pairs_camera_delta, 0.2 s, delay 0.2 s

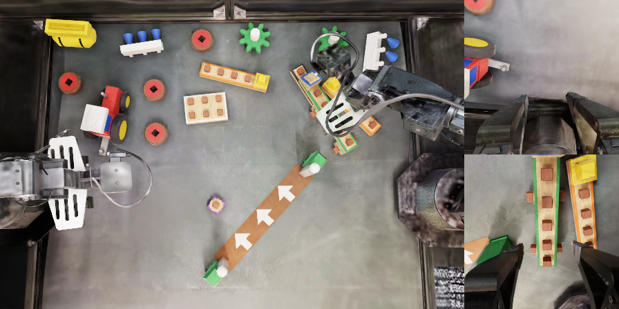R 226 -75 780, 0 13 99, 86 -50 7, 53. L -276 57 721, 1 13 99, 13 98 -13, 45. Camera 861, -1 -12 -99

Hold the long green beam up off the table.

R: position x=+4 y=+8 z=+26 rotation rx=+0.0 ry=+0.5 rz=-0.2 grip=-1 | L: position x=+0 y=+0 z=+0 grip=+1
